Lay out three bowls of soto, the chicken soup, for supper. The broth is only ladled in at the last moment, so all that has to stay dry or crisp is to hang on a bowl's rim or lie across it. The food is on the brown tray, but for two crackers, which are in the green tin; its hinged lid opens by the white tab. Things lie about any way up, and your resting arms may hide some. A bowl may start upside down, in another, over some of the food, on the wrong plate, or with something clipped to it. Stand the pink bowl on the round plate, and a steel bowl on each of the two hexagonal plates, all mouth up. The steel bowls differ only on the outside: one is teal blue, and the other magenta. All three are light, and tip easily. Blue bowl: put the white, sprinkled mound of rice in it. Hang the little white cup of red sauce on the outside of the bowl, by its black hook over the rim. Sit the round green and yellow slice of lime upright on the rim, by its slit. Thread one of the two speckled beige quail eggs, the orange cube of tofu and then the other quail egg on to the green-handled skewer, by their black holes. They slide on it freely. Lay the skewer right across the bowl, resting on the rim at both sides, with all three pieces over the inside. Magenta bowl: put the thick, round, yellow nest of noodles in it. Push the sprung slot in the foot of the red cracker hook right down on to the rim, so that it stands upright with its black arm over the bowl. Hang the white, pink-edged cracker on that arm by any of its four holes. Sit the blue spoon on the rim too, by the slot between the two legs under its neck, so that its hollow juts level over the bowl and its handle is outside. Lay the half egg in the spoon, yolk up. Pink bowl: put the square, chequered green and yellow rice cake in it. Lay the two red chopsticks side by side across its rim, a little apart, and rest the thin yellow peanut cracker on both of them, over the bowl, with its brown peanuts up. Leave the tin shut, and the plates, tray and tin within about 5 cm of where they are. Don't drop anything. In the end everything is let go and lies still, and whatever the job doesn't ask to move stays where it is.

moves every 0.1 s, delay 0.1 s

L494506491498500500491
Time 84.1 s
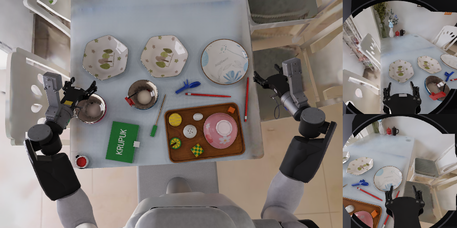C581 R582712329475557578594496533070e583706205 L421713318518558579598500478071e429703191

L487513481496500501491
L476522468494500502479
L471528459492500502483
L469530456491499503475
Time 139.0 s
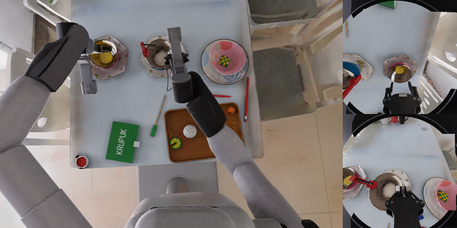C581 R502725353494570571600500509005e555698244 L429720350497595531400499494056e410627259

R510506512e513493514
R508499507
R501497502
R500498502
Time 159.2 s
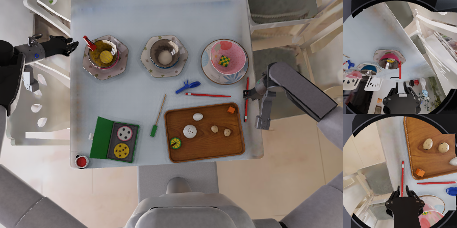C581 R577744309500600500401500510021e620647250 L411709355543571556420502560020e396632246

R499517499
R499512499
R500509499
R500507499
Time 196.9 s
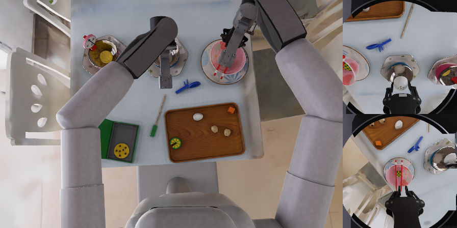C581 R551709349500600499410500545015e577624278 L491726355497596527400498495053e449640274

L502508500502500499490
L502516501503500500490
L501522498
L500524498
L500524499
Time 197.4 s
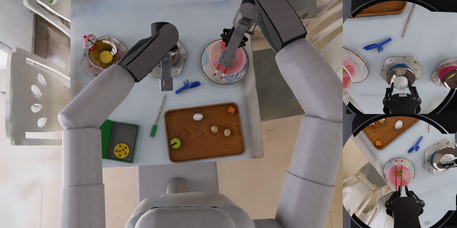C581 R551709349500600499410500545015e577624278 L491732355497595530400499496053e449643274

L499524499
L499521499
L499519499
L499513500e503514498
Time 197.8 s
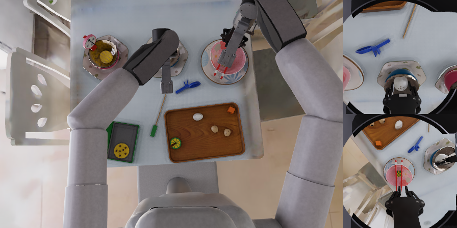C581 R551709349500600499410500545015e577624278 L491741355497595530400499496053e452647273

L499509500e501511498
L503505498
L501502499
L501500499500500500514
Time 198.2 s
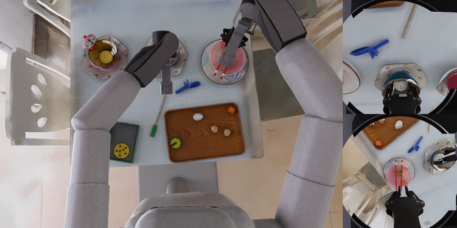C581 R551709349500600499410500545015e577624278 L491743355497595530400498495053e453650273

L501500499500500500505
hold
hold
hold
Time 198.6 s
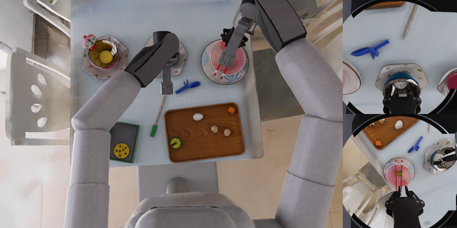C581 R551709349500600499410500545015e577624278 L491743355497595530400498496058e452650273

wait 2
L500491499
L500481497
L500469496
L501463495
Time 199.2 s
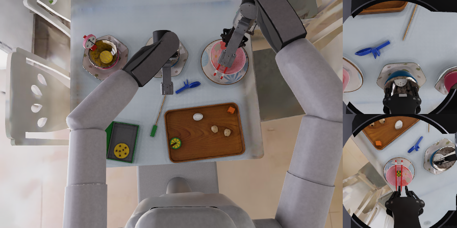C581 R551709349500600499410500545015e577624278 L491737353496596529400498495058e448646273

L501456492
L500452490
L489470470498508501500e460484493
L478490451495514502500e448490487
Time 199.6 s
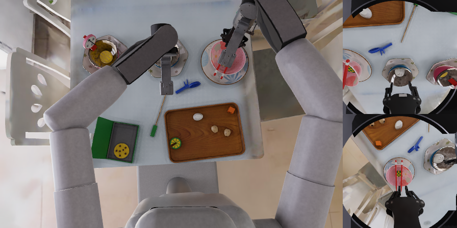C581 R551709349500600499410500545015e577624278 L490721346497596529400497499058e436638271

L471503439493516502510
L470504438493516502510
L469506436493516503507
L469506437493516503500
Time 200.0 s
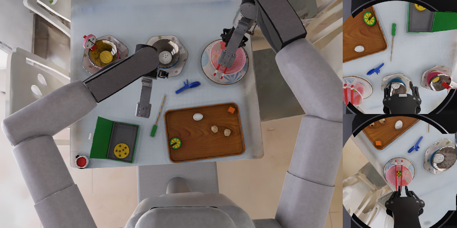C581 R551709349500600499410500545015e577624278 L478723321499598519403495522067e417635264

L470508437493517503500
L470510437493516503500
L470513436493516502500
L471515437493516502500
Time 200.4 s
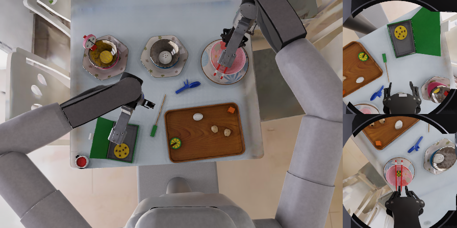C581 R551709349500600499410500545015e577624278 L466726296499599511411494546067e403635253

L471518436492515503500e474504470
L472520435492515503500
L472519437492515503500
L473518438492514502500
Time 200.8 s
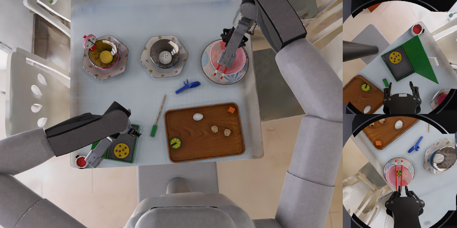C581 R551709349500600499410500545015e577624278 L455733272496600502424495565067e393637241

L480513453493510501500
L486510465495507501500e493497486
L493505483498504501500e498495496
L497501493
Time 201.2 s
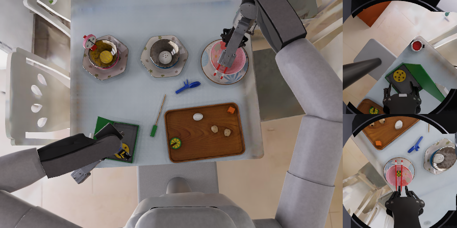C581 R551709349500600499410500545015e577624278 L449738257494600496432499574067e388638233

hold
hold
hold
L499511500
L499522500
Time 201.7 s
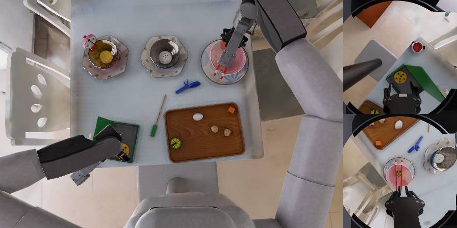C581 R551709349500600499410500545015e577624278 L448739258494600497432498574067e388639233

L500525497
L499522495e506501511
L499517496e506496511
L498511499
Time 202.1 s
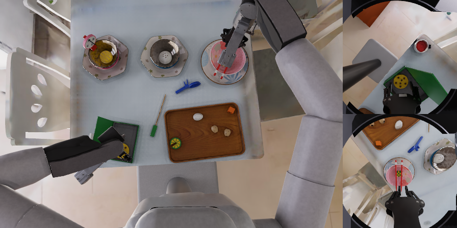C581 R551709349500600499410500545015e577624278 L448748257494600496432499574067e390641236

L499508500
L499507499
L499504498e503494506
Le503492506
